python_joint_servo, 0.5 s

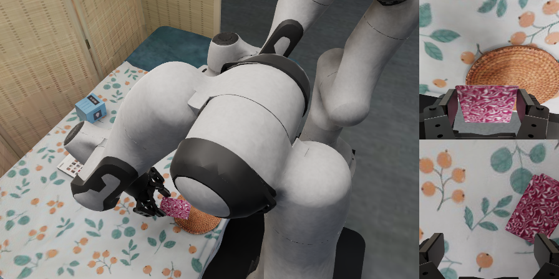R joints 21 -13 -13 -168 -3 160 -23, 349 -191 98, 7 4 -100, -20 -98 -5, 79. L joints 15 9 -22 -137 -9 116 -62, 356 166 105, -51 -12 -85, 26 -96 -2, 52. Camera 69 491 926, 25 -56 -79, -92 -40 0
right.servo_j([0.362, -0.222, -0.227, -2.931, -0.051, 2.792, -0.399])
right.gripper.move(0.079)
left.servo_j([0.269, 0.153, -0.384, -2.400, -0.149, 2.019, -1.090])
left.gripper.move(0.052)

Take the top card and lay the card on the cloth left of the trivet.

right.servo_j([0.252, -0.129, -0.223, -2.922, -0.076, 2.828, -0.184])
left.servo_j([0.306, 0.156, -0.335, -2.468, 0.007, 2.026, -0.894])
left.gripper.move(0.042)
